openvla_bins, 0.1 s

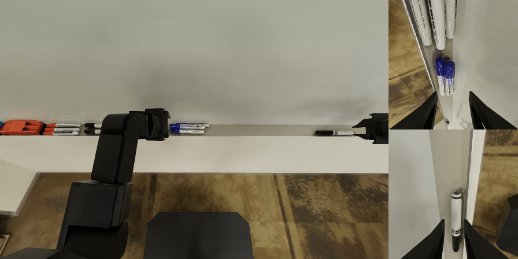R 619 5 658, -6 10 99, -1 100 -10, 25. L -96 -19 627, 35 -4 94, 0 -100 -4, 42. Base. Camera 622, 0 -50 -87

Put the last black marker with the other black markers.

128 128 128 128 128 128 62 140 127 127 129 131 128 110 128 128 128
